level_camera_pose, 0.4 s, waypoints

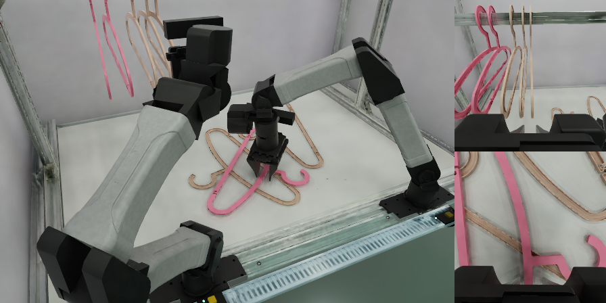R 100 615 755, 13 95 28, 91 0 -42, 36. L -86 299 643, -34 13 93, 94 1 35, 18. Camera 629, 0 58 82, 100 0 0
R525654439513595528591500458036 L479575411466513593594501535018

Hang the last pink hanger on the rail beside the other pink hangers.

R524654440512595529591501458000 L482578412471511595594522526018
